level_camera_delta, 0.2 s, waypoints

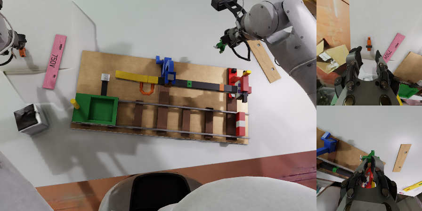R 318 728 400, -11 97 23, 90 0 43, 9. L -339 783 371, -9 94 32, 96 0 27, 37. Camera 868, 13 96 24, 99 -14 0

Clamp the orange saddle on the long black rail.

R468469462501487499491 L500501500500500500499
